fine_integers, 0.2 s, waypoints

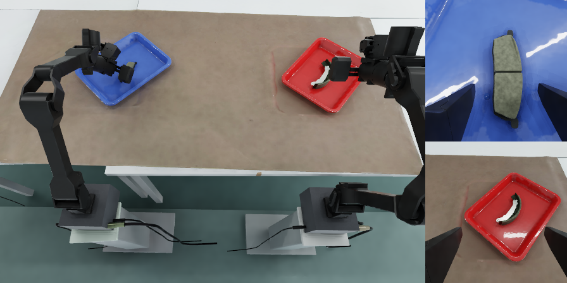R 354 -413 280, 76 0 -65, 0 -100 1, 86. L 538 372 31, 50 -24 -83, -43 -90 0, 64. Camera -158 -8 835, 43 0 -90, 1 -100 1
35444,-41282,27955,28481,106,13154,8589,53764,37191,3105,28195,-6314,8589,6440

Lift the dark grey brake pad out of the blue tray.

35443,-41305,27960,28466,94,13168,8600,53870,37195,2514,28211,-6301,8574,6448
